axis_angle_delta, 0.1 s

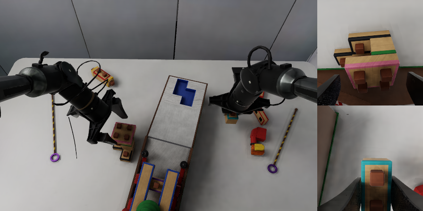R 368 -213 80, 25 -2 -97, -5 -100 1, 31. L 301 128 81, -8 -48 -88, 99 -17 1, 82. Camera -35 5 665, 58 1 -81, 1 -100 0

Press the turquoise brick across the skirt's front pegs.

right position: -2.6 6.3 5.9; rotation: 0.09 0.06 0.99 18.0; gripper: 1.8
left position: 0.4 2.0 2.7; rotation: 0.28 -0.88 0.37 2.7; gripper: 8.2
